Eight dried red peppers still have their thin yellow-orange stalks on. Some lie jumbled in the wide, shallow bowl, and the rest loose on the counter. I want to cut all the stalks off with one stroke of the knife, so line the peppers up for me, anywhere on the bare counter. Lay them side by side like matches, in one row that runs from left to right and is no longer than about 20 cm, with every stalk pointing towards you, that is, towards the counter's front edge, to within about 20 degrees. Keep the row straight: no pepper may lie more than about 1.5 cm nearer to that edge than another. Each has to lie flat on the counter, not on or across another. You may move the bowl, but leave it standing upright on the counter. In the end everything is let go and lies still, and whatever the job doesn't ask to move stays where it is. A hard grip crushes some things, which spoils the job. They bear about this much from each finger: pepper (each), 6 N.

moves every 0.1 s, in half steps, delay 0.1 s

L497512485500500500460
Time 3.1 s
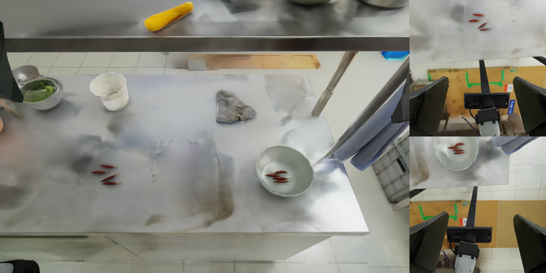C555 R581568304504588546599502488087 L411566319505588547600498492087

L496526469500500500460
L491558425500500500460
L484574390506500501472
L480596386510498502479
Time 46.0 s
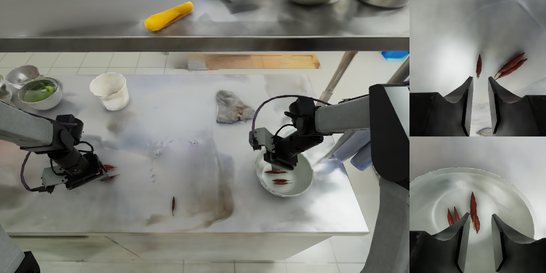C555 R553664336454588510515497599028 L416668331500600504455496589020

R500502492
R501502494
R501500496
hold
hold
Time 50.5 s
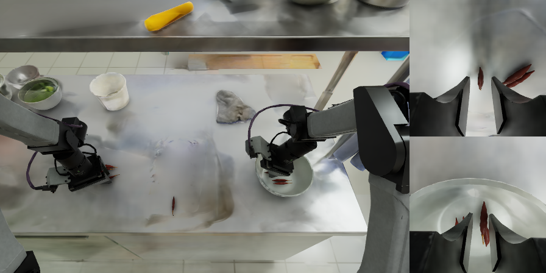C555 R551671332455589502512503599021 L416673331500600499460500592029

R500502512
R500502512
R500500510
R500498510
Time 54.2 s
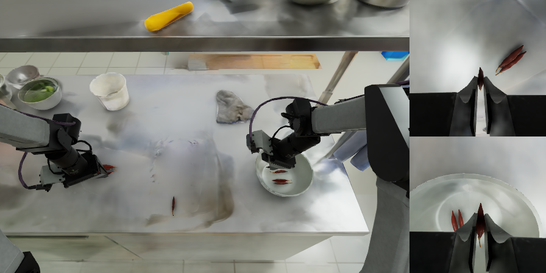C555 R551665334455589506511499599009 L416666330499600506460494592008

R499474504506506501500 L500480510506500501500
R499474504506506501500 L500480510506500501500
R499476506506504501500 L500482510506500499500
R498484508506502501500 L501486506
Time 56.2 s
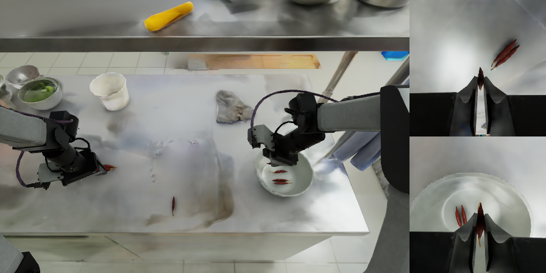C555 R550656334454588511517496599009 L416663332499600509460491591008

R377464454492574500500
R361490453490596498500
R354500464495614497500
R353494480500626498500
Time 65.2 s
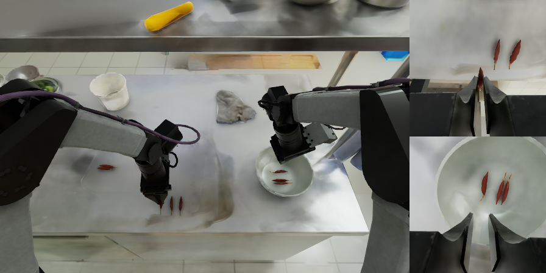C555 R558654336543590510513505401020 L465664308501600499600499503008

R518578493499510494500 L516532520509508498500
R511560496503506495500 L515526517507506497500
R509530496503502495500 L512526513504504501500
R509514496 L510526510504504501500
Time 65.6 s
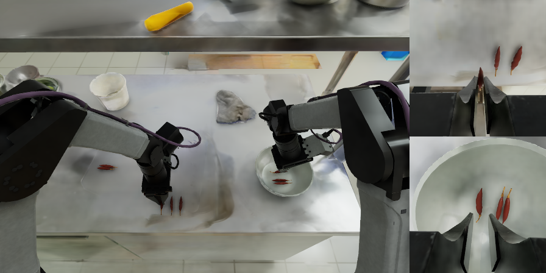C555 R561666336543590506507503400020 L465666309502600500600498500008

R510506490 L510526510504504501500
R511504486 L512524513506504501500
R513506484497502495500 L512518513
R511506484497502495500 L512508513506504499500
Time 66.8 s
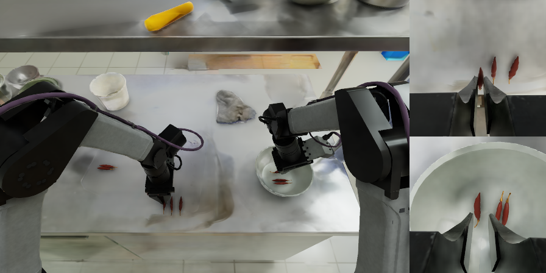C555 R562667335545589506506504400020 L467669311502600502600498498008

R501500504500500500509 L498500500498498500500
R502500509502500500509 L496502501498496500500
R503506515502500500505 L493504503498494502500
R504510519 L491508502496494501500
R505516517500500500500 L493512503496494501500
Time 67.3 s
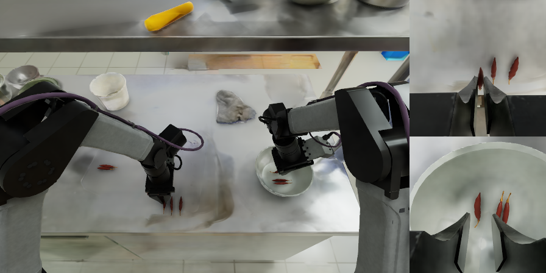C555 R562667335545589506506504400028 L467669311502600502600498498008

R505516517 L494512501495494503500
R502512519500502500500 L492512500495494503500
R502508521 L492510500496494501500
R502508519 L490508498495494503500
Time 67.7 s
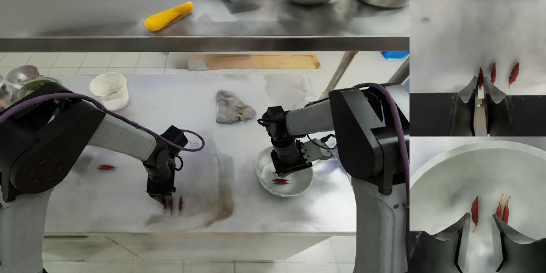C555 R562670335545589504506502400028 L467671311501600501600499498008

R504508511 L490508498496494501500
R504506511 L490508498496494501500
R504506511500502500500 L491506496496494501500
R504506511 L490504498496494501500
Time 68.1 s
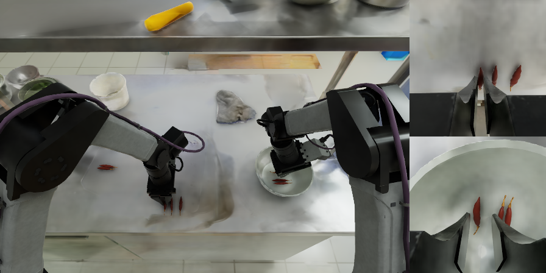C555 R562671335546589504506501400028 L467672311500600500600500498008

R504504511 L492502498498494502500
R503500513 L492502500498494502500
R503498515 L492500500498494502500
R503498515 L492500500
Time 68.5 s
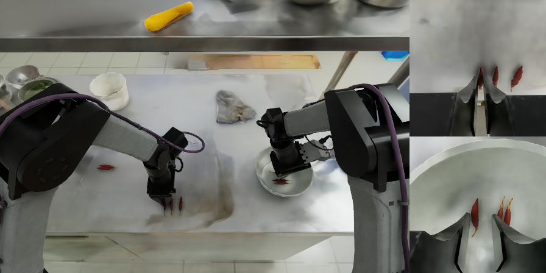C555 R562672335546589503506501400028 L467673311500600500600500498008

R504498511 L492500500
L492500498
L495500497
R501500494 L496500497
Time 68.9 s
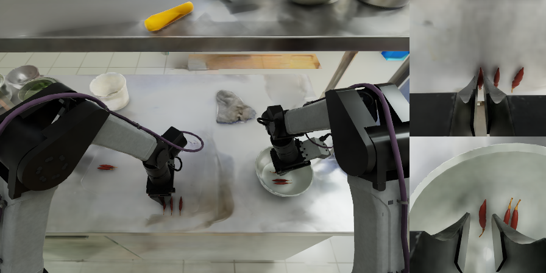C555 R562672337545589504505502400028 L466673311500600500600500499008

R499500496 L497500495
R499500496 L497500495
L497500495
L497500495
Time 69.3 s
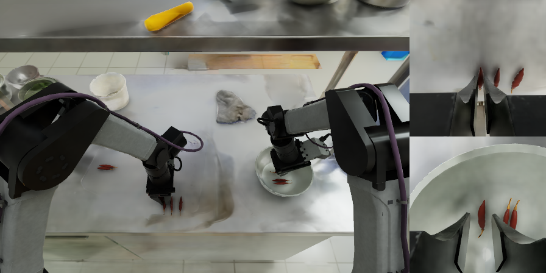C555 R562672337546589504505502400028 L466673311500600500600500500008

L497500495
hold
hold
hold
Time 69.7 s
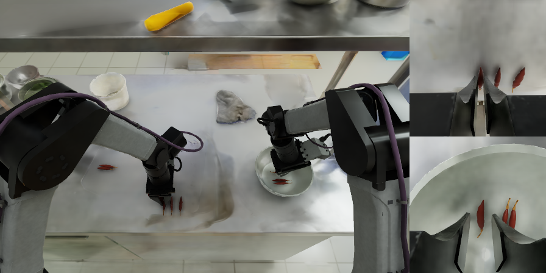C555 R562672336546589503505501400028 L466673311499600499600501501008

hold
R500500500500500500479 L500500500500500500513
R500500500500500500479 L500500500500500500513
R500500500500500500488 L500500500500500500510
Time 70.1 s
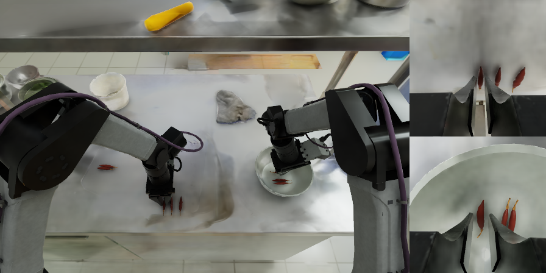C555 R562672336546589503505501400014 L466673311499600499600501501015

hold
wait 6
R500494502 L500494500
R499490504502500500500 L502490502502500498500
R499480504504498501500 L504480503505500497500
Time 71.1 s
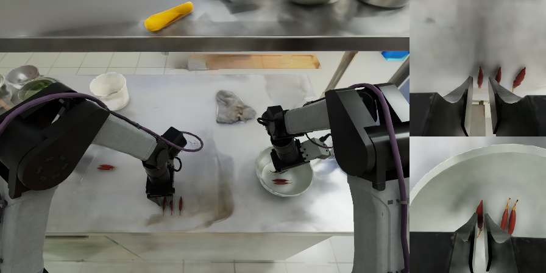C555 R562672336546589503505501400008 L466673311499600499600501501021

R499472506506498501500 L505470505507500493500
R499458506508496502500 L505458505510500492500
R499446504510496502500 L505444505512500490500
R499436504512494502500 L508438510515502489500
R499432504512494500500 L508438510515502489500
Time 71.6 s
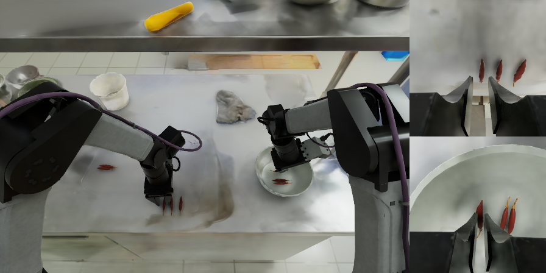C555 R562670337545589505505503400008 L465669310500600501600500501021

R500446502510494502500 L503454505512502492500
R500462498506494501500 L502468500507502493500
R501476494502494500500 L500478500505502495500
R501478496 L502482500505502497500
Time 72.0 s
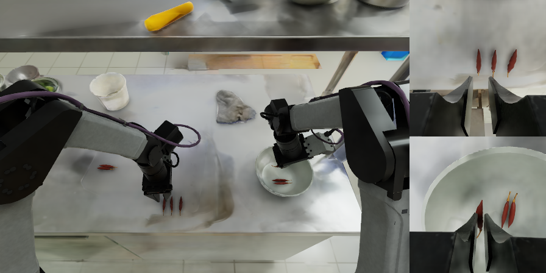C555 R562665338545589508505507400008 L466665311503600505600497500021

R500478498 L504482503505502495500
R500478498 L504482503505502495500
R500480498 L503482505505502495500
R500484502 L505488505
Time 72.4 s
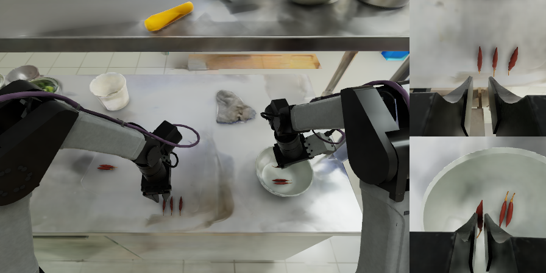C555 R562664337545589509506506400008 L466664310504600505600496501021

R500492502 L504494503
hold
hold
L504500503
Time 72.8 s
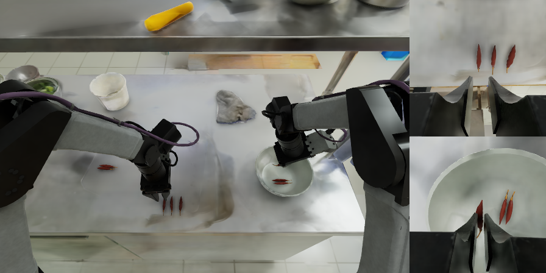C555 R562662337545589510508507401008 L466663311504600506600496500021

L504500503
L504500503
L504500503
L503500505
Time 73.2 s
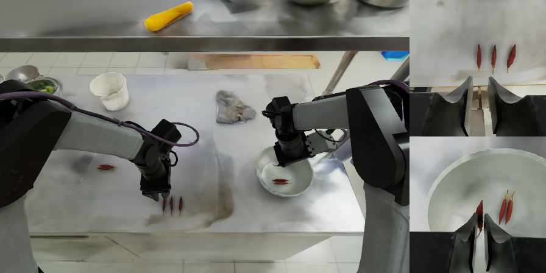C555 R562662337545589510508507401008 L466663311504600506600496500021

L503500505
L503500505
L503500505
L504500503
L503500505
L504500503
L502500502
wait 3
R498490500 L500496500
R496480499 L500490500
R471452490500486500500 L500484500
R448424485500472500500 L500476500
R402418472500448500500 L482478507498488502500
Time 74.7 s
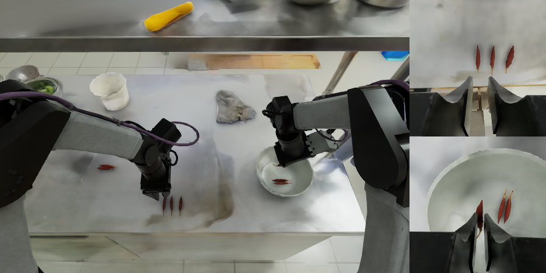C555 R562660337545589511509507401008 L466662311505600508600495500021

R365430460498428498500 L463482513497478504500
R342464445493414496500 L421490527493452505500
R337488440491408494500 L388494536491430504500
R337498446493406494500 L359496543487408502500
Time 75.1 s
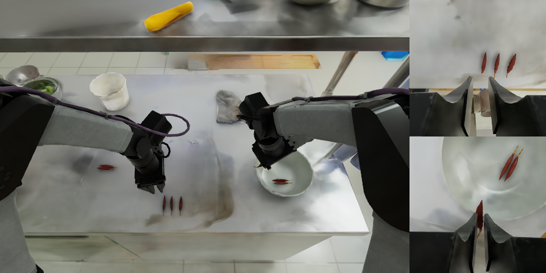C555 R540650330539588526544507410008 L460660317506599510599493513021

R334496454498404498500 L345500542485398501500
R328492463502404500500 L345500542485394501500
R322492464502402502500 L348500543484394499500
R321496466501404504500 L353500548484394497500
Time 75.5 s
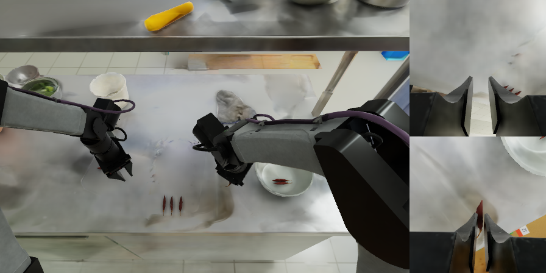C555 R515650319527588539581501442008 L434659328501599510579493561021

R318502471501406506500 L356504554487394495500
R345536479501422506500 L376518538483404494500
R373566482499436504500 L398528522479414492500
R418594491497458504500 L440548506479438492500
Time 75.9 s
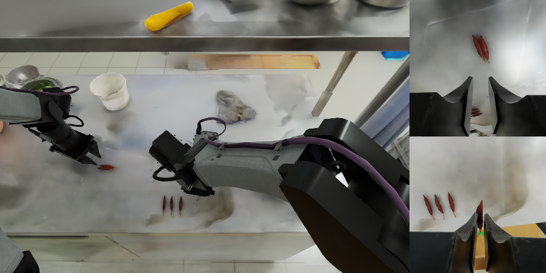C555 R492651312508588547598500482008 L408657341498599512536490593021

R440604502499474506500 L470562496481458492500
R453582511502486511500 L495564483483476494500
R457562512503490513500 L505558485487486495500
R463536509503492513500 L504538493492490498500
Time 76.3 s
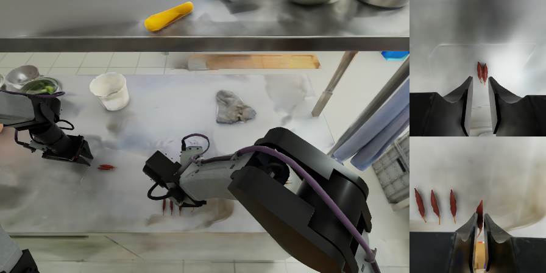C555 R488665310505589545600497494008 L402663342498600506517495598021

R470526506500494510500 L503528496494492499500
R478524500499494506500 L503524495495494497500
R482524496497494505500 L504524493493494496500
R482524496497494505500 L504524493492494498500
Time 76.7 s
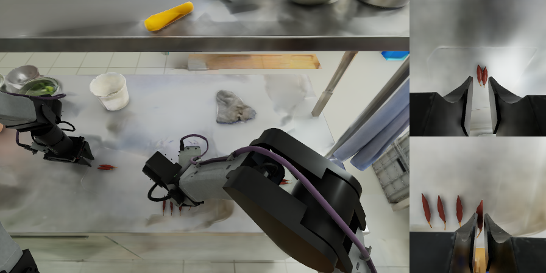C555 R486666312502588547600500495008 L402665342498600506516494599021

R482522496497496505500 L504526493492494498500
R487520495497496504500 L504520493494496499500
R488510498 L502510498
R489500502
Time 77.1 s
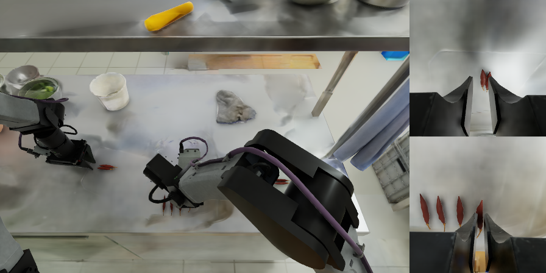C555 R485669311501589546600501496008 L402668340499600503514497599021

R491496502 L501498504
R493496503
R496496501
R496496501
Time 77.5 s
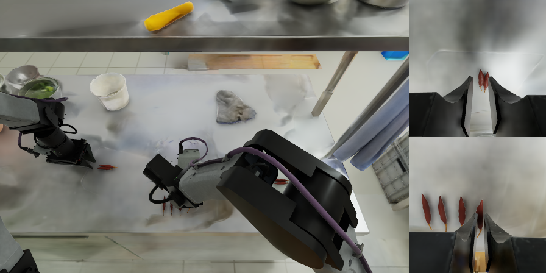C555 R485669311500589546600502497008 L402667341499600503513497599021

R496496501
R496496501
R498496502
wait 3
R498502502 L498506500498506500500
R494506501 L497512504498510500500
R494512499 L498516502498512500500
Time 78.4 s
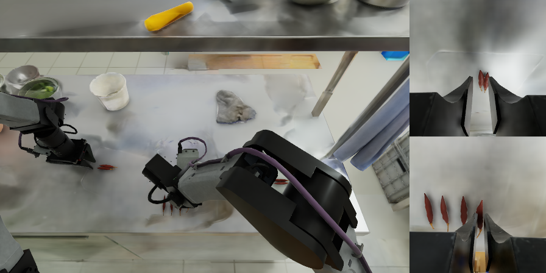C555 R484669311499589546600503497008 L402668341499600503513497599021

R499518496 L498516498496512499500
R503520496496502497500 L501514496496510499500
R502518498 L498512498498508500500
R502514500 L501510496498506500500
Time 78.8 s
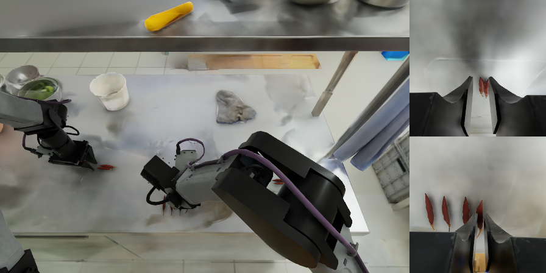C555 R483670311499589546600502498008 L402671341500600501516499599021

R504512499 L501510496498506500500
R507512497498502498500 L500508498
R507514497 L498508498
R507512497
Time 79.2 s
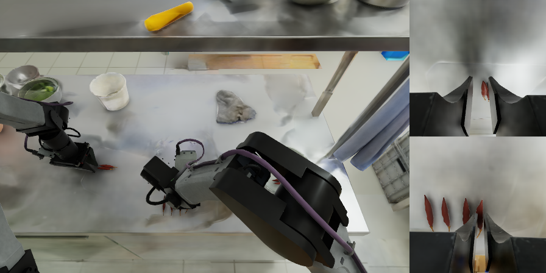C555 R483671311500589546600501498008 L402673341500600499517501599021

R504510499
R504506499
R504506499
R504506499
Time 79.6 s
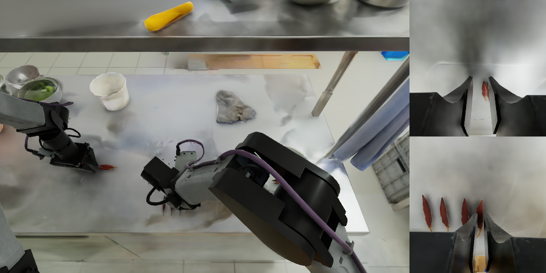C555 R483672311500589546600501498008 L402673341500600499517501598021

R504506499
R502506498
R502504500
hold
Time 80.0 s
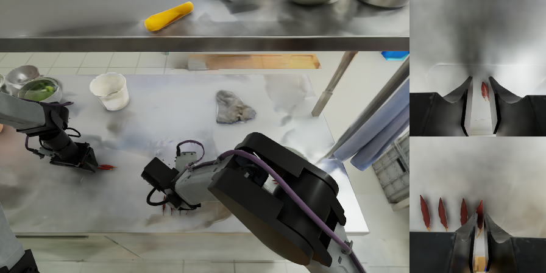C555 R483672311501589545600501498008 L402673341500600500519500598021

hold
hold
R502500500500502500512 L505498497
R502500500500502500512 L507496495498500500500
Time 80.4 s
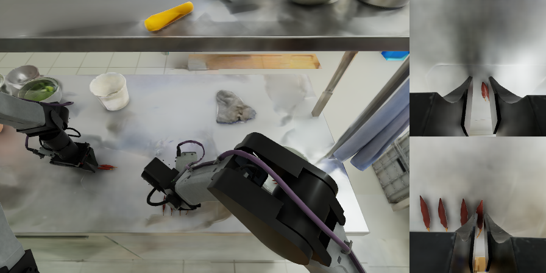C555 R483673311500589545600501497010 L402673341500600500519500598021

R502500500500502500509 L511496496
L513496495
L515496495
L518496493
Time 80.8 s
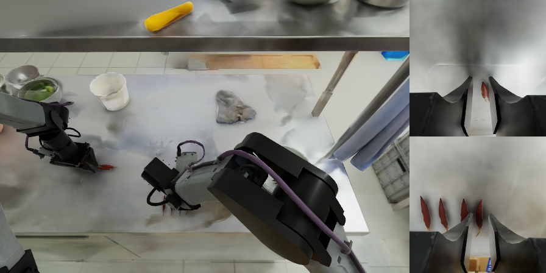C555 R483673311500589545600501496020 L402673341500600500519500598021

L522496492
L522496492
L522496492
L522496490496496499500
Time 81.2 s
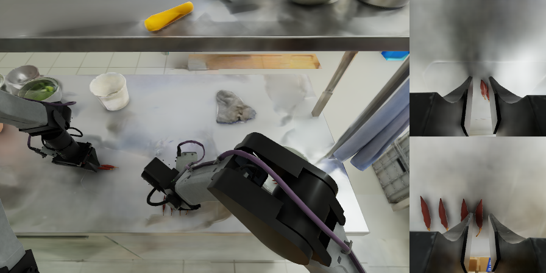C555 R483673311500589545600501496020 L404673341500600500520500598021

L522496490496496499500
L522496490496496499500
L523496488496496499500
L523494488496496499500
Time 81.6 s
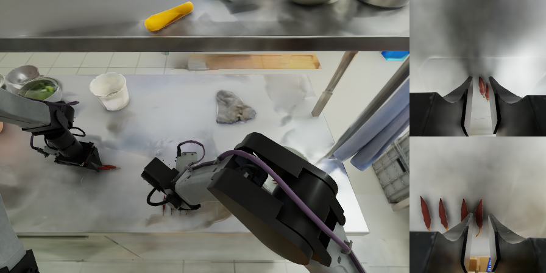C555 R483673311500589545600501496020 L405673341500600500521500598021

L519496488496496499500
L515496487496496499500
L513496486496496499500
L511496486496496499500
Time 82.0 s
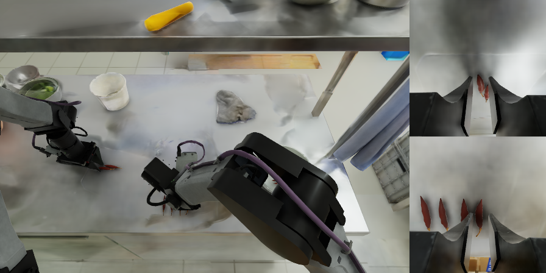C555 R483673311500589545600501496020 L407673342500600500521500598021

L511494486496496499500
L510494490
L507492493
L507492495
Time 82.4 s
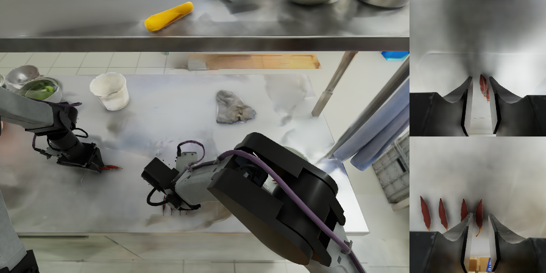C555 R483673311500589545600501496020 L407673341500600499519501598021

L505492495
L503492496
L500492498
L500492498
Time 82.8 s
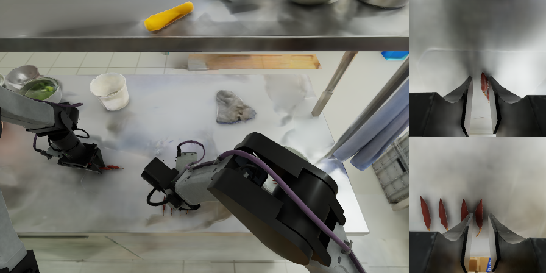C555 R483673311500589545600501496020 L408673340500600499519501598021

L500492500
L498492500
L498494502
L497494504
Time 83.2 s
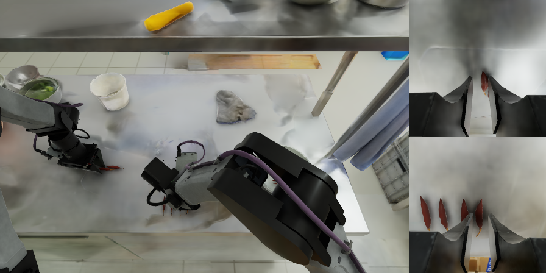C555 R483673311500589545600501496020 L408673339500600498519502598021

L497496504
L497498504
L497500504
L497500504
L499498506
L501494506
L503496507
L507498507
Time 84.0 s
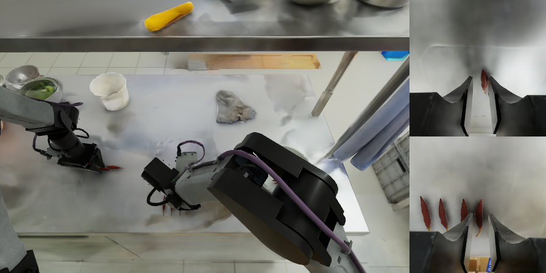C555 R483673311501589545600501496020 L408672339500600498519502598021

L506500509
L506504509
L504504509
L504506509
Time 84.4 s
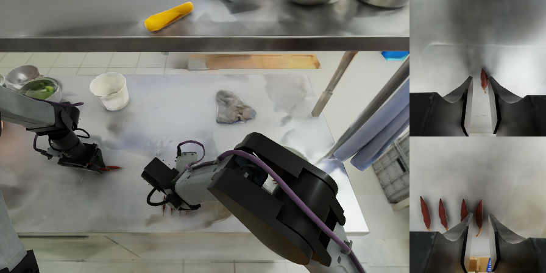C555 R483673311501589545600501496020 L409672339500600497519503598021

L502506509
L502506509
L502506509
L502506509
L502506509
L502506509
L500506508
L498506508
L498506508
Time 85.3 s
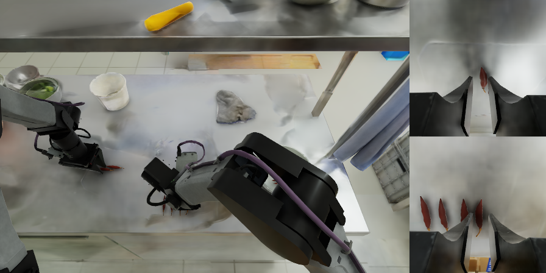C555 R483673311501589545600501496020 L409672339500600498519502598021

L499506506
L500506502
L500506500
L500506498
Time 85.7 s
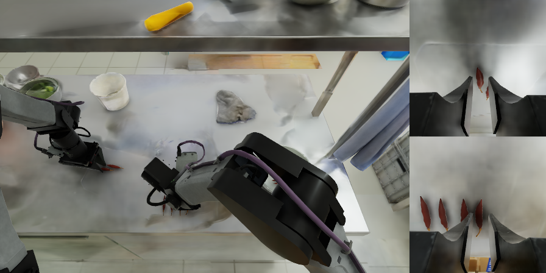C555 R483673311501589545600501496020 L409672341500600499519501598021

L501506496
L501506496
L501504496
hold
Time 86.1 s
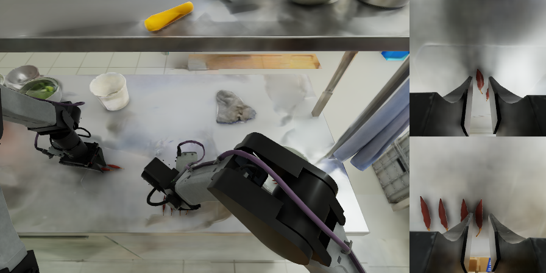C555 R483673311501589545600501496020 L409673340500600499519501598021

hold
hold
L500500498498500500487
L500500498498500500487
L500500498498500500492
